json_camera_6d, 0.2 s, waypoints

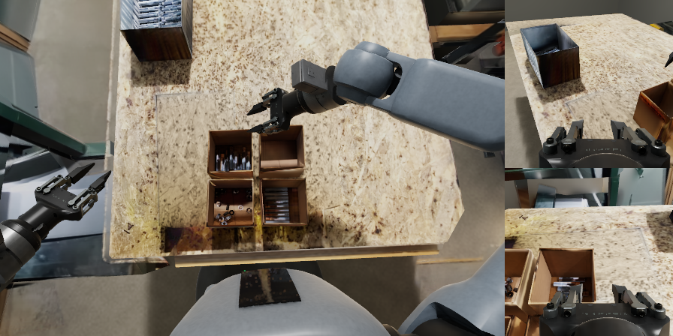R -5 -109 733, -66 17 74, -1 -98 22, 41. L -318 5 634, 34 -59 73, 91 41 -9, 39. Camera 861, 0 -22 -98
{"right": {"position": [-0.005, -0.109, 0.733], "rotation": [-0.755, -0.138, -0.641, -0.008, -0.976, 0.219], "gripper": 0.041}, "left": {"position": [-0.318, 0.005, 0.634], "rotation": [0.249, -0.698, -0.672, 0.907, 0.411, -0.091], "gripper": 0.039}}

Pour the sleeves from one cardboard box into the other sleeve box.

{"right": {"position": [-0.033, -0.102, 0.747], "rotation": [-0.755, -0.137, -0.641, -0.011, -0.975, 0.221], "gripper": 0.040}, "left": {"position": [-0.381, 0.026, 0.621], "rotation": [0.198, -0.715, -0.671, 0.938, 0.338, -0.083], "gripper": 0.040}}
